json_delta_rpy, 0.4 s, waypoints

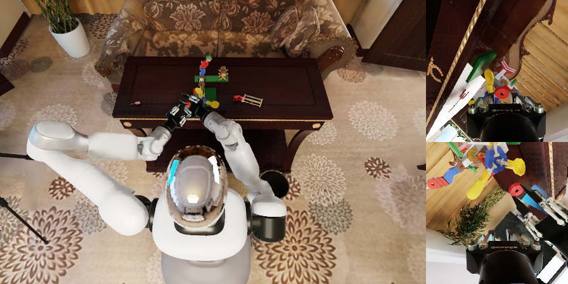R 535 125 224, 68 72 -11, -59 46 -66, 26. L 558 112 128, 90 -42 -14, 38 57 73, 33. Camera -162 -37 1054, 49 1 -87, 3 -100 1

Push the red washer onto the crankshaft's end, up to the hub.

{"right": {"position": {"x": 0.0, "y": -0.3, "z": -0.1}, "rotation": {"roll": -0.1, "pitch": 0.0, "yaw": -0.1}, "grip": 0.26}, "left": {"position": {"x": -11.8, "y": -39.7, "z": -3.0}, "rotation": {"roll": 4.6, "pitch": -15.5, "yaw": -0.5}, "grip": 0.00}}
